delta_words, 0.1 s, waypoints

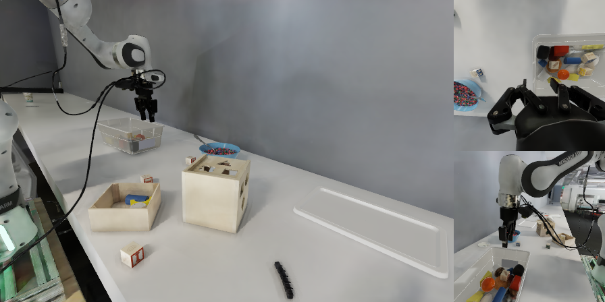R -359 204 1022, 4 100 3, -78 1 62, 64. Camera 357, 1 32 95, 100 -4 0

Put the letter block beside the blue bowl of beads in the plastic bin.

R right 28 near 42 tipaway 6 ccw 2 tipright 3 open 1
